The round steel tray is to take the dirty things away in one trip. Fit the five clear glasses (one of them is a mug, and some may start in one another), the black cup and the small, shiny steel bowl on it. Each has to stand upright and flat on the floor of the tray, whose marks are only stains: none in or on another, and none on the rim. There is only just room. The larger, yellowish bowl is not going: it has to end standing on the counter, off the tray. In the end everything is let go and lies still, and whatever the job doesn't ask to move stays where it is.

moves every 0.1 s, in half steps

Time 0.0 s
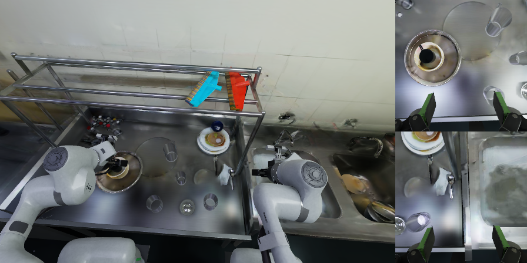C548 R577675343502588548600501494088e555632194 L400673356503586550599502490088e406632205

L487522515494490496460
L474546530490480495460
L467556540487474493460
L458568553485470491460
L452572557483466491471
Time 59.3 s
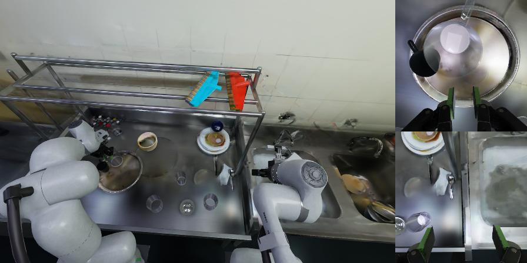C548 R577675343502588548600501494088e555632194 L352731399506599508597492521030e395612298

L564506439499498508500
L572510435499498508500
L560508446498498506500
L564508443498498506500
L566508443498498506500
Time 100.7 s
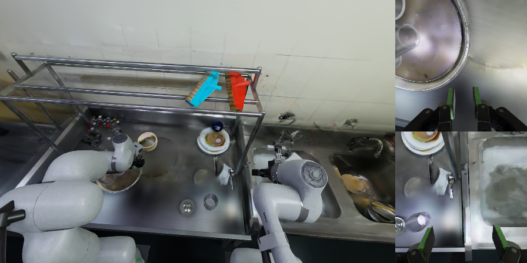C548 R577675343502588548600501494088e555632194 L399741383494600508598504521030e407606284

L577492477504496500500
L584492474504494500500
L571492479504494500500
L575492479504496500500
L577490479504496500500
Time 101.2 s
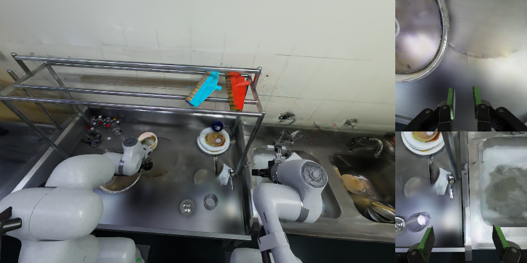C548 R577675343502588548600501494088e555632194 L413741378494600508598504521030e409605280

L584490474504496500500
L573492479504494500500
L575492477504494500500
L577490477504494500500
L586490474
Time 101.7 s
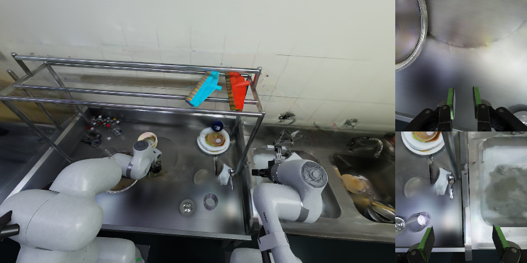C548 R577675343502588548600501494088e555632194 L426740374494599508598504521030e411605277

L573490479
L575490477
L576490475
L586492472
L574492475
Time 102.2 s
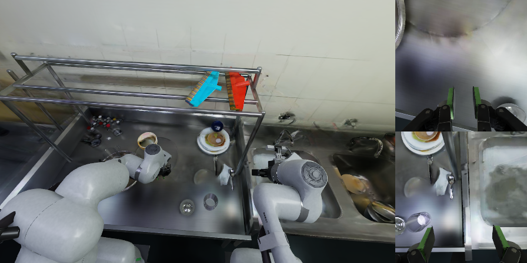C548 R577675343502588548600501494088e555632194 L442740368494599509598504521030e414604274

L578490474
L580490474
L590488472
L577488479
L583486480
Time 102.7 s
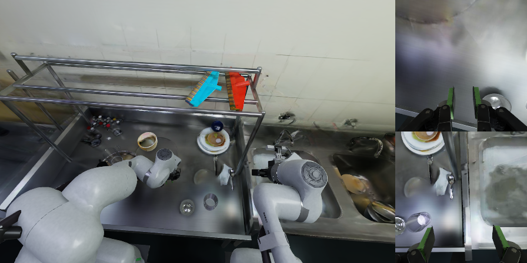C548 R577675343502588548600501494088e555632194 L455740362493599510598504521030e415604273

L587486482
L597486479
L585488484
L589492484
L593494483498496496500
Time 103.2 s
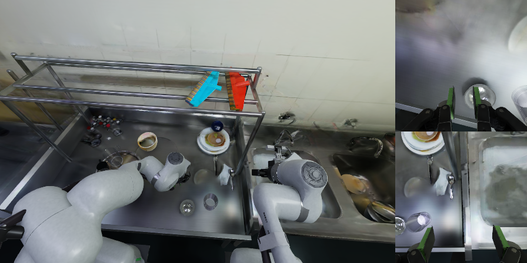C548 R577675343502588548600501494088e555632194 L469738356493599511598504521030e417605272

L603496483496496496500
L591500488496496496500
L597504487496496496500
L601506485496494498500
L609506482496494498500
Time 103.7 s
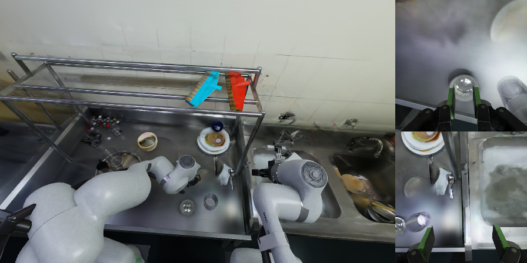C548 R577675343502588548600501494088e555632194 L482737352493599512598504521030e420605273

L597506485496494498500
L601508485494496496500
L603510485494496496500
L611510482496496496500
L597510485496494496500
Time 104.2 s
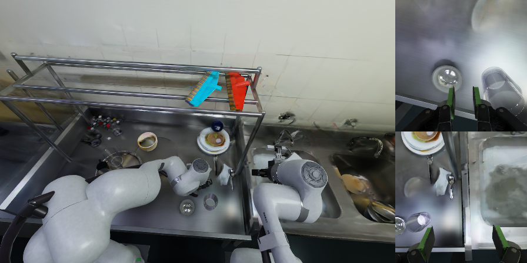C548 R577675343502588548600501494088e555632194 L497737347494599512598504521030e423606278

L601514483494494496500
L605516481494494498500
L611518480496496498500
L601518483496496498500
L593520483494496496500
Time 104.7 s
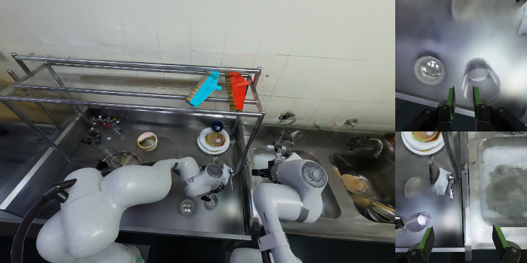C548 R577675343502588548600501494088e555632194 L511737342494599512598504521030e428609285

L583522488494494496500
L574520493494494498500
L568520493496494498500
L562518494496494498500
L556518494496494498500
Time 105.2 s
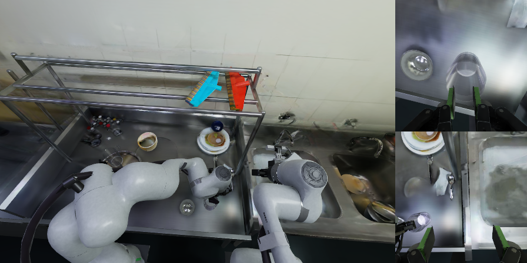C548 R577675343502588548600501494088e555632194 L519739339494599511598504521030e432611290

L550516497496494498500
L546514499496494498500
L544514499496494498500
L544514499496494498500
L540514499496494498500
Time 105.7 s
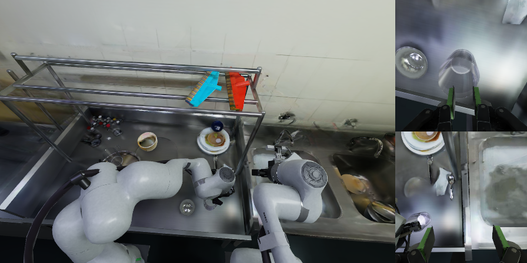C548 R577675343502588548600501494088e555632194 L523740338494599511598503521030e434612292

L536514501496496498500
L530514502
L526512504
L524512504498494498500
L524510504498494498500
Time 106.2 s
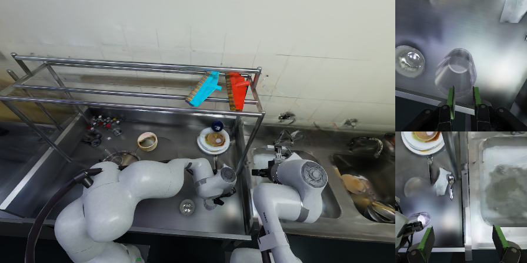C548 R577675343502588548600501494088e555632194 L525740338495599510598503521030e435613293

L522510504
L516510503
L508506501
L502502502
hold
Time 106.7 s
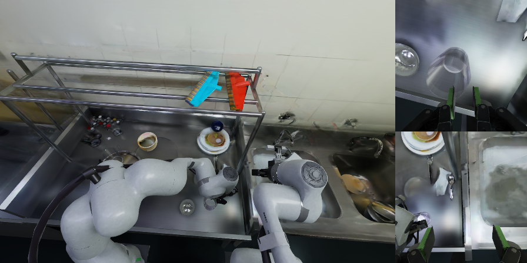C548 R577675343502588548600501494088e555632194 L528742339495600509597503523030e437615295

L496494500
L496494498
L496494498
L496494498
L496494498
L496494498
L496494500
L496496500
L496496498
L496498498
L496500498
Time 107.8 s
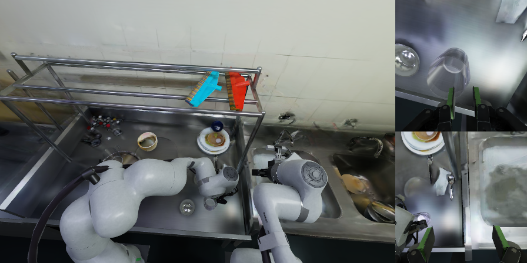C548 R577675343502588548600501494088e555632194 L528741339495599509597503523030e436615295

L496502498
L496504496
L496504498
hold
hold
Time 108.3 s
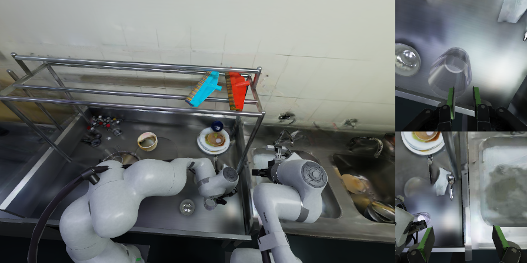C548 R577675343502588548600501494088e555632194 L527742338494599509597503523030e436615295

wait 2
L506508502
L508516503
L508542505
L509562507
L510568505
L514566503
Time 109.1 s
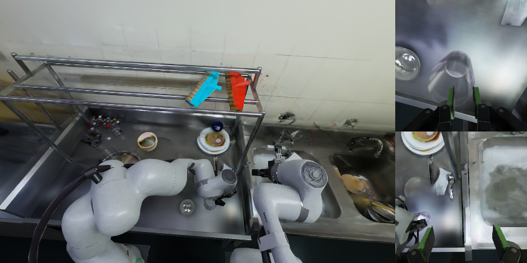C548 R577675343502588548600501494088e555632194 L526746339494599511597503523030e437616296

L516560503
L516546503
L516534501
L518524501
L518518501
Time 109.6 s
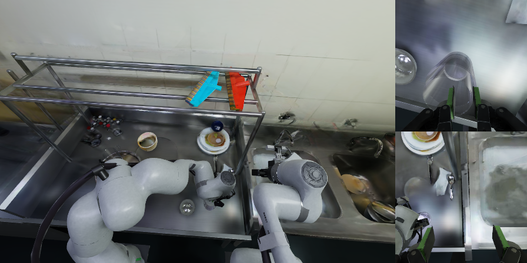C548 R577675343502588548600501494088e555632194 L525751339494599510597504523030e439618299

L518516503
L518516503
L516516503498500498470
L516516503498500498470
L514514503498500500471
L510510503498500500488
